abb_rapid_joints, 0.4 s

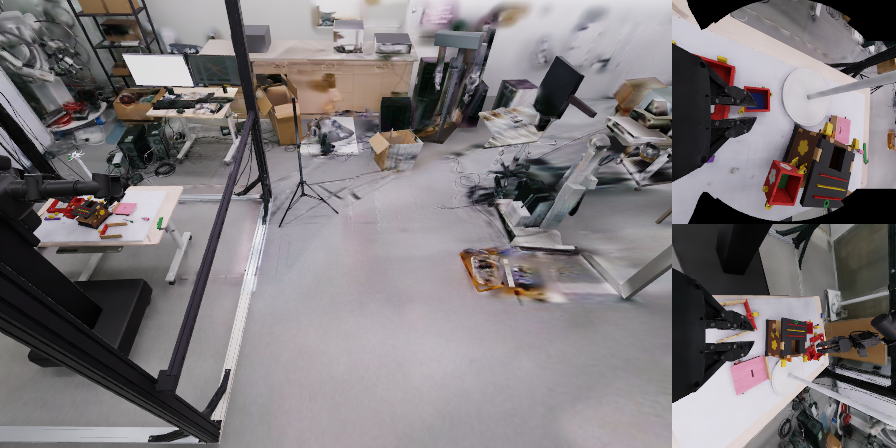R joints -49 -91 89 -120 -40 0 28, 308 -223 200, 18 68 -71, 97 -26 0, 20. L joints -85 38 -138 -66 60 -9 -31, 491 196 81, 10 -53 -84, -99 -14 -3, 22. Camera -1253 -1711 1713, 67 -1 -74, -2 -100 0
T_ROB_R: MoveAbsJ [-48.7,-91.3,88.7,-120.4,-40.4,0.1,28.3], vmax, fine, tool0;
T_ROB_R: g_MoveTo 20.3;
T_ROB_L: MoveAbsJ [-84.8,37.6,-137.6,-65.9,59.5,-9.1,-30.9], vmax, fine, tool0;
T_ROB_L: g_MoveTo 22.2;

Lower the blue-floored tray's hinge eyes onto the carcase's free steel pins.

T_ROB_R: g_MoveTo 21.4;
T_ROB_L: MoveAbsJ [-83.7,34.3,-137.1,-61.8,61.6,-6.1,-33.6], vmax, fine, tool0;
T_ROB_L: g_MoveTo 20.9;
